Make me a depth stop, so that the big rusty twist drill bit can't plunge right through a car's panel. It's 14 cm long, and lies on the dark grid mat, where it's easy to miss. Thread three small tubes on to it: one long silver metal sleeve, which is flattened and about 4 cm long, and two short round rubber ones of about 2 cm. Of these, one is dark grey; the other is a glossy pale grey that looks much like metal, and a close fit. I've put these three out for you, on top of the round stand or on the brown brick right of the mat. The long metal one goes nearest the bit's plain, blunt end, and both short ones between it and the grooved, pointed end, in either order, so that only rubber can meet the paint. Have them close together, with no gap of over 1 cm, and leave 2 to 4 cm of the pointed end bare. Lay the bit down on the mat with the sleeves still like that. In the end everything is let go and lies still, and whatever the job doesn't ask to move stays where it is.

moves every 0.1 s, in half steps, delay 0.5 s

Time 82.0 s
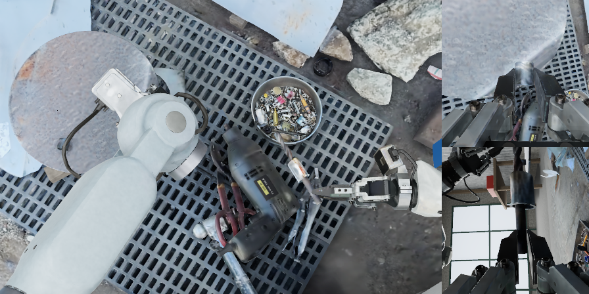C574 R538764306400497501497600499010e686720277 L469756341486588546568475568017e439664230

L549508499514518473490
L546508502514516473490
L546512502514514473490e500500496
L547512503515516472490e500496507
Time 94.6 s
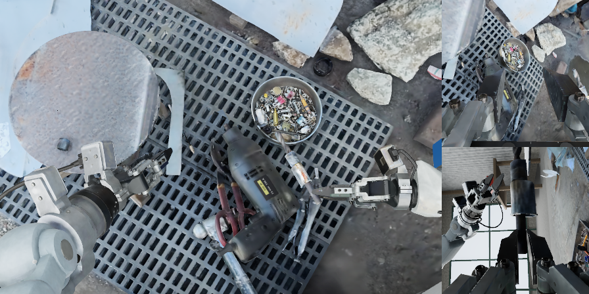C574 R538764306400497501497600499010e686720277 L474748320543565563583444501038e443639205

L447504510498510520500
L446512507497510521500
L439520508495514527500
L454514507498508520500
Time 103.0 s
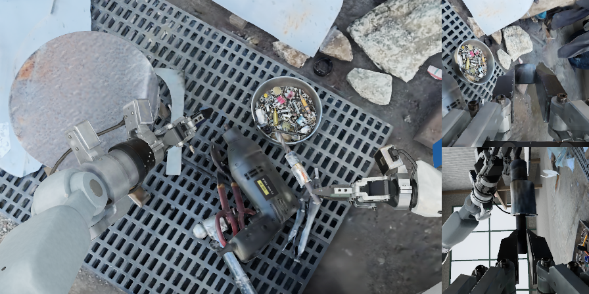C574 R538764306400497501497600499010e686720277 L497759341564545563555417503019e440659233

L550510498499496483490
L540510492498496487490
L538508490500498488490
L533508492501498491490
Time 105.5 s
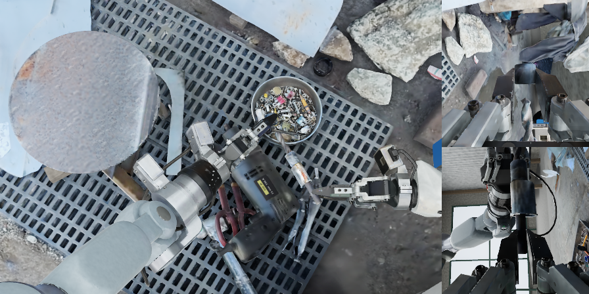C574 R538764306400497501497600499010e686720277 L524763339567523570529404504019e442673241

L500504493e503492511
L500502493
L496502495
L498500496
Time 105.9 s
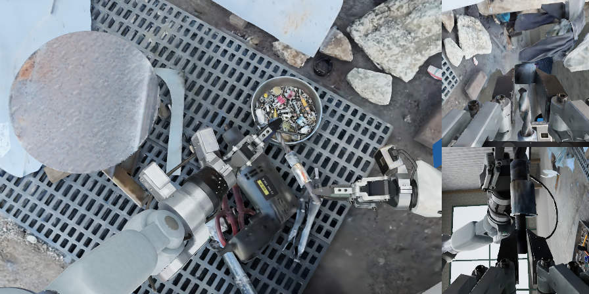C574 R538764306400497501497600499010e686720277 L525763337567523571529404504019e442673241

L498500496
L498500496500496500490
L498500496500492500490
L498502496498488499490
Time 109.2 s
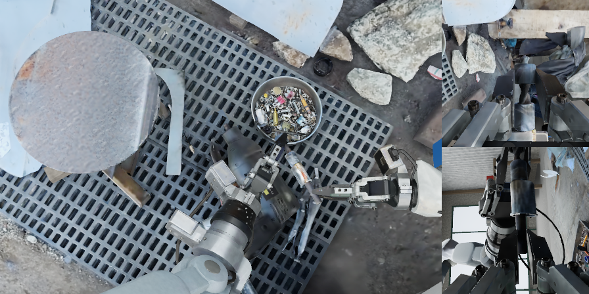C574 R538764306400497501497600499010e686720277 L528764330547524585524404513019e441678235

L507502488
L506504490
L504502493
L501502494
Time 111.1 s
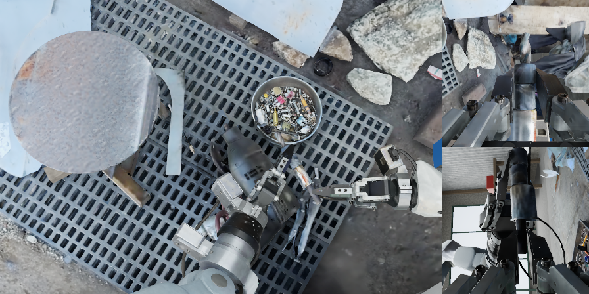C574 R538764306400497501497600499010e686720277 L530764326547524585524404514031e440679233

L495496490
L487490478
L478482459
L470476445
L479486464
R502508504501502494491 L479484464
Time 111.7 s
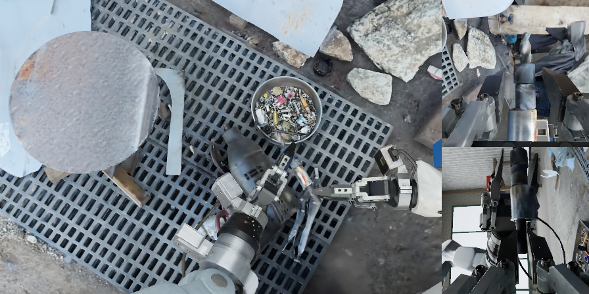C574 R538764306400497501497600499010e686720277 L529764325547524585524404514036e440678231

R506514506503504490491 L475476452
R504508505504502493491 L477486465
R509518508507504485491 L487490478
R517530515512506477491 L489488479e500480484
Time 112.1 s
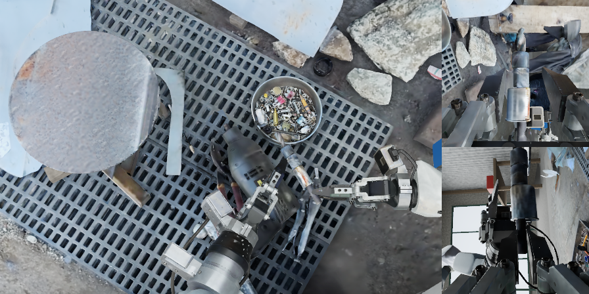C574 R538764307400498501498600500010e686720277 L524760316547524585524404514036e438673221

R521536515515508472491 L490492485e499484495
R522538518516508470491 L498496496
R520538517516508470491
R521538520517508468491
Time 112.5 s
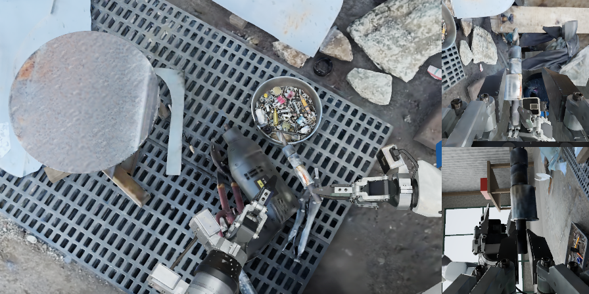C574 R539767308400505503505600502010e687718277 L521758310547524585524404514036e438670214

R522538518515510467491
R522538518512510468491e504496486
R520538517512508468491e499506483
R519538519512510468491
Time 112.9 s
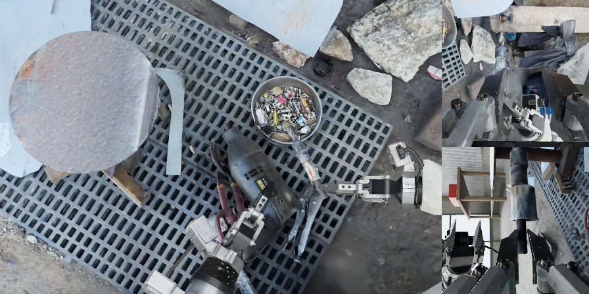C574 R544776312404526511527596512010e691713278 L520757307547524585524404514036e438668213

R518536520512510468491
R517536518511508469491
R517536522511508469491 Le500496512
R518538520511510467491 Le500496512
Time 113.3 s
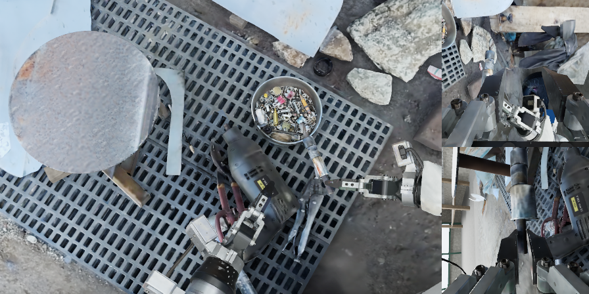C574 R549785316414547521551584519010e691712277 L520757307547524585524404514036e438668213

R516536519509510466491
R515536518508508467491
R515536521508508467491
R518540520509510466491e448558482
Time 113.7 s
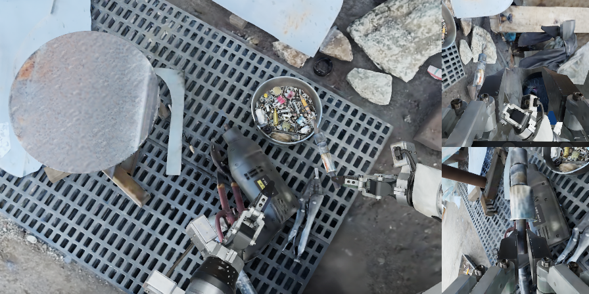C574 R554794320430564531571567521010e689716275 L520757308547524585524404514036e438668213

R516540519509510466491e440560483
R516542519506508466491
R516540519505508465491
R515538521505510465491
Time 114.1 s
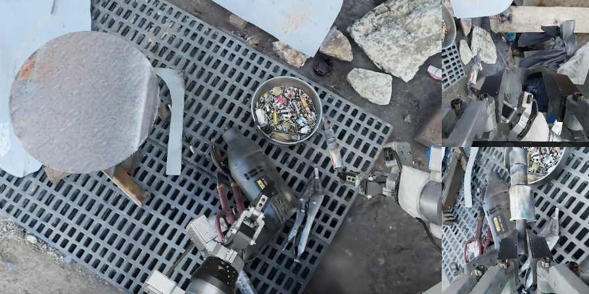C574 R559802324451577539587546519010e681726273 L520757308547524585524404514036e438667214

R511540516505508465491
R512542514505508465491
R507556511503504479491e445530471
R505568510501502494491e473514467
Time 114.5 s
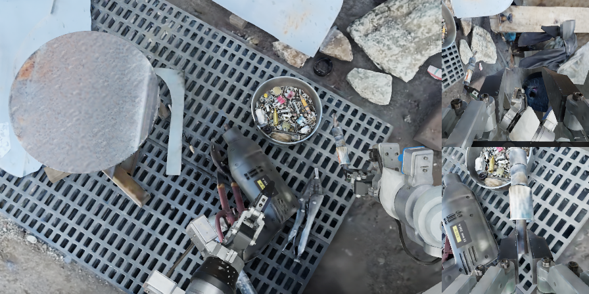C574 R563810328474585546597521515010e669737271 L520757307547524585524404514036e438667214

R520578505
R519550504
R508540502
R501540503
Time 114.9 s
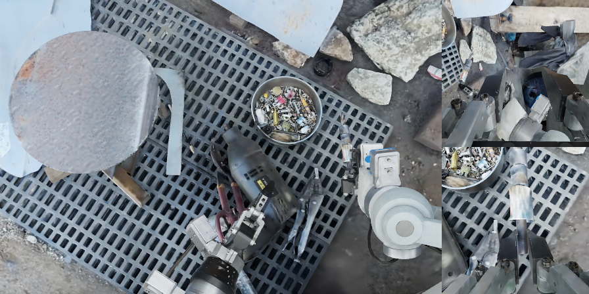C574 R564818331494586550599501510010e657745270 L520757308547524585524404514036e438667215

R504544500e488506488
R504536500e490504489
R505522499
R506516501
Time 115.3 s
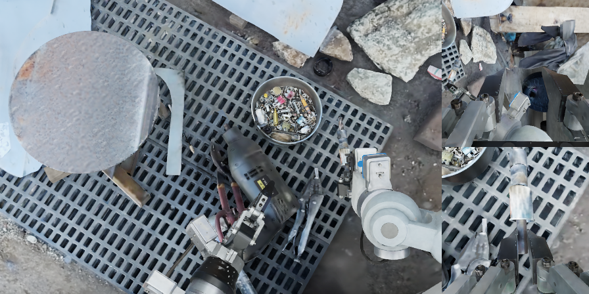C574 R566829332495587549600501509010e654747267 L520757308547524585524404514036e438667215

R501516503
R501518503
R501514503
R501506503
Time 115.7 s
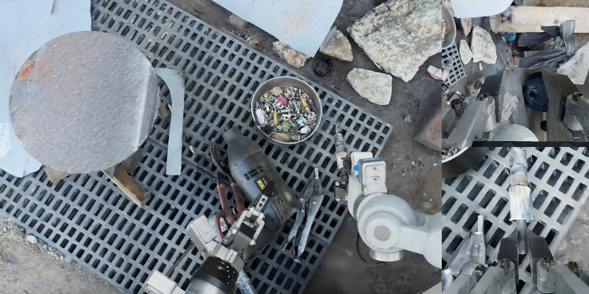C574 R566836332495587549600500509010e652747266 L520757308547524585524404514036e438667215

R499506502
R499510502
R502512501
R502510501
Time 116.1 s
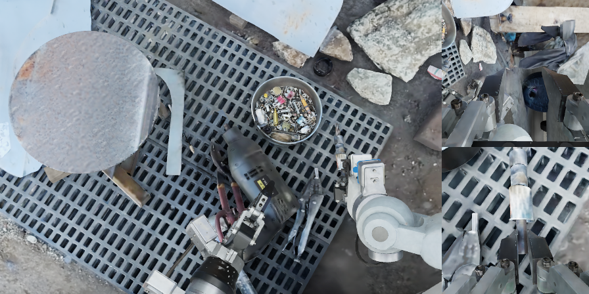C574 R567839332495587549600500509010e652748266 L520757308547524585524404514036e438667215

R501506503
hold
hold
hold
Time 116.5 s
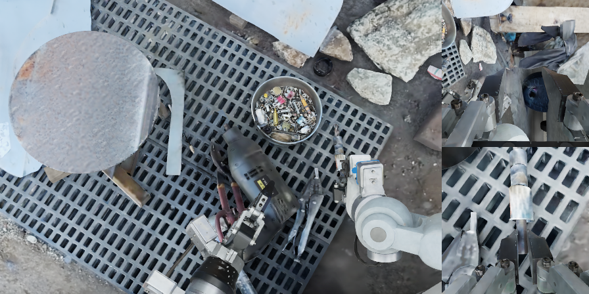C574 R566841332495587549600500509010e651748267 L520757308547524585524404514036e438667215

hold
R500500500500500500519
R500500500500500500519
R500500500500500500516
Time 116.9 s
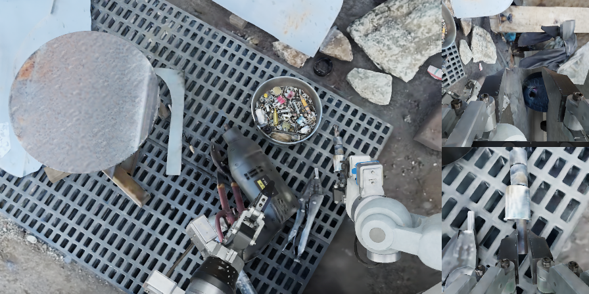C574 R566841332495587549600500509010e651748267 L520757308547524585524404514036e438667215

R500500500500500500505
hold
hold
hold
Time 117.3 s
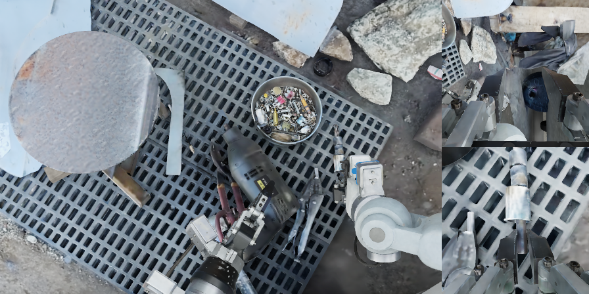C574 R567841332496587549600500509024e651748267 L520757308547524585524404514036e438667215

R500486500
R500470500
R519450500
R536438498
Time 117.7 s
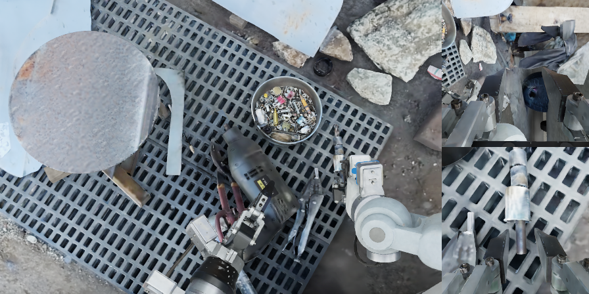C574 R566841332496587549600500509028e651748267 L520757308547524585524404514036e438667215

R551436500
R554438500
R547454500
R533466499e530480481
R516484496e513490482
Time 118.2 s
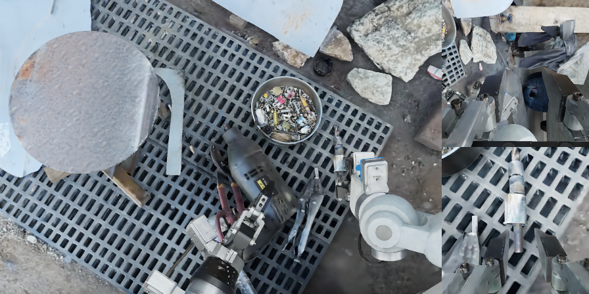C574 R570833332496587549600500509028e656745266 L520757308547524585524404514036e438667215

R508494498
hold
hold
hold
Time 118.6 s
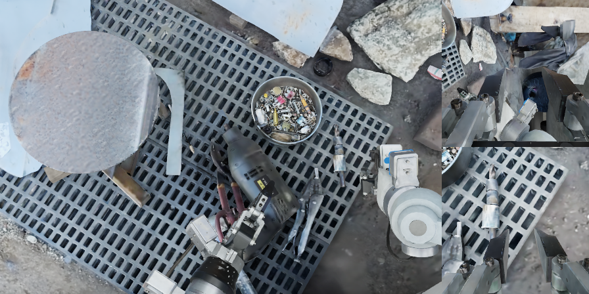C574 R578823332495587549600500509028e664741265 L520757308547524585524404514036e438667215

hold
hold
hold
hold
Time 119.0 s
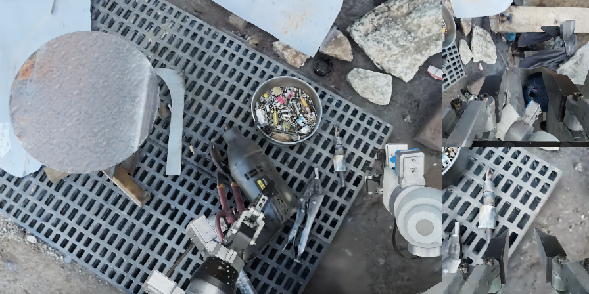C574 R579822332495587549600500509028e665740264 L520757308547524585524404514036e438667215

hold
hold
hold
hold
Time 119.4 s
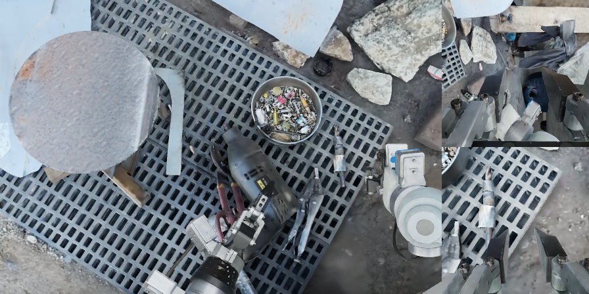C574 R579822332496587549600500509028e665740264 L520757308547524585524404514036e438667215

hold
hold
hold
hold
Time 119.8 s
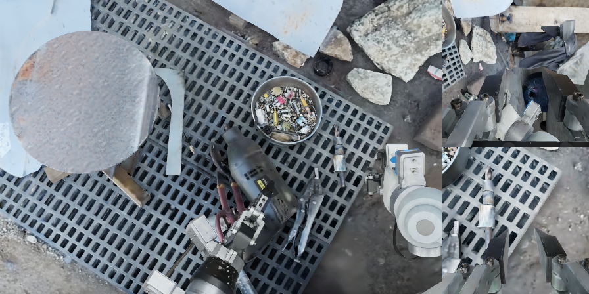C574 R579822332496587549600500509028e666740264 L520757308547524585524404514036e438667215

done
